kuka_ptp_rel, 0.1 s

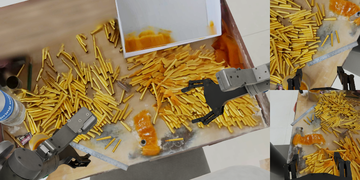R joints -6 55 -23 -102 20 -4 60, 268 -120 123, -1 87 -50, 100 1 0, 72. L joints -13 72 46 -134 -49 59 -7, 253 179 104, 18 -32 -93, -86 -51 1, 72. Camera 152 57 993, 21 -6 -98, -28 -96 0

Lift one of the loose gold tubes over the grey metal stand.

R: GRIP(68.3)
L: PTP_REL {A1 -0.77, A2 -0.68, A3 0.73, A4 0.18, A5 -0.29, A6 0.50, A7 0.47}
L: GRIP(68.2)
